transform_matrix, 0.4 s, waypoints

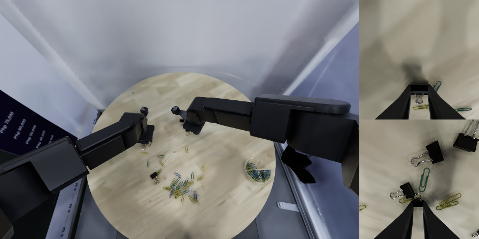R 518 -30 13, 0 0 -100, 88 -48 0, 13. L 465 182 16, 0 0 -100, -9 -100 0, 24. Base. Camera 218 25 645, 49 1 -87, 1 -100 -1
right matrix: 0.483 0.876 0.003 0.518 0.876 -0.483 -0.003 -0.030 -0.001 0.004 -1.000 0.013; gripper: 0.013
left matrix: 0.996 -0.092 -0.002 0.465 -0.092 -0.996 -0.003 0.182 -0.002 0.003 -1.000 0.016; gripper: 0.024
base: 0.000 0.000 0.000

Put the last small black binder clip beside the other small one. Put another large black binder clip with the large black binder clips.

right matrix: 0.478 0.878 -0.006 0.512 0.878 -0.478 -0.015 -0.026 -0.016 0.002 -1.000 0.019; gripper: 0.006
left matrix: 0.997 -0.077 -0.014 0.461 -0.077 -0.997 0.003 0.187 -0.015 -0.002 -1.000 0.023; gripper: 0.016
